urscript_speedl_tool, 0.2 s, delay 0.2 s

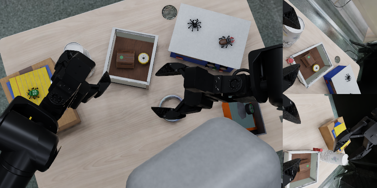R 32 1021 171, -76 64 9, 12 0 99, 81. L -126 1024 248, 29 73 62, 81 16 -57, 80. Camera 1233, 0 99 16, 100 0 0

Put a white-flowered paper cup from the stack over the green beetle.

speedl(in_tool([0.000, 0.000, 0.000, 0.00, 0.00, 0.00]), a=5) # right
rq_move(30) # right
speedl(in_tool([-0.018, -0.054, -0.003, 0.33, -0.11, -0.59]), a=5) # left
rq_move(34) # left
